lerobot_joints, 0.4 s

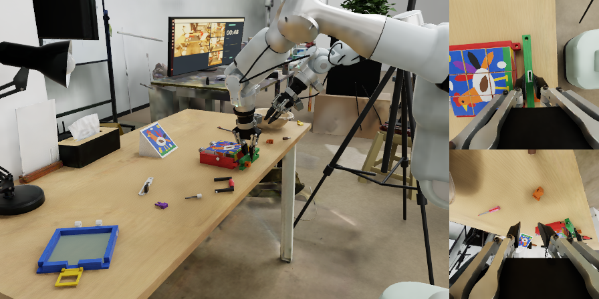R joints 49 20 -95 102 -102 29 11, 573 -264 95, 54 36 -76, -67 74 -12, 39. L joints -46 -80 104 -69 -69 25 47, 555 -17 24, 0 -24 -97, -100 5 -1, 14. Camera 121 1120 484, 40 -86 -33, -91 -42 0
{"right_j1.pos": 48.5, "right_j2.pos": 19.8, "right_j3.pos": -95.4, "right_j4.pos": 101.8, "right_j5.pos": -102.5, "right_j6.pos": 29.5, "right_j7.pos": 10.7, "right_grip.pos": 40, "left_j1.pos": -45.6, "left_j2.pos": -79.8, "left_j3.pos": 104.3, "left_j4.pos": -69.0, "left_j5.pos": -69.3, "left_j6.pos": 25.0, "left_j7.pos": 47.0, "left_grip.pos": 14}

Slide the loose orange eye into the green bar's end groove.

{"right_j1.pos": 43.2, "right_j2.pos": 16.6, "right_j3.pos": -94.2, "right_j4.pos": 111.8, "right_j5.pos": -85.5, "right_j6.pos": 26.4, "right_j7.pos": -15.8, "right_grip.pos": 39, "left_j1.pos": -45.6, "left_j2.pos": -79.8, "left_j3.pos": 104.3, "left_j4.pos": -69.0, "left_j5.pos": -69.3, "left_j6.pos": 25.0, "left_j7.pos": 47.0, "left_grip.pos": 0}
